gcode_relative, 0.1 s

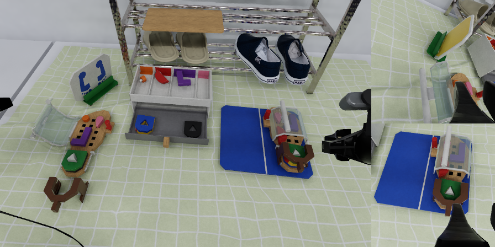R 270 -278 205, 65 6 -76, 9 -100 0, 31. L 358 461 165, 81 -41 -42, -17 -85 50, 23. Camera -20 18 579, 64 1 -77, 5 -100 2

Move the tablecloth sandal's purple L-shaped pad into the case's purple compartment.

T1 G91 G1 X0.0 Y0.0 Z0.0 A0.0 B0.0 C0.0 S31.5
T2 G91 G1 X0.8 Y-11.3 Z8.6 A5.0 B-0.3 C-4.1 S62.7
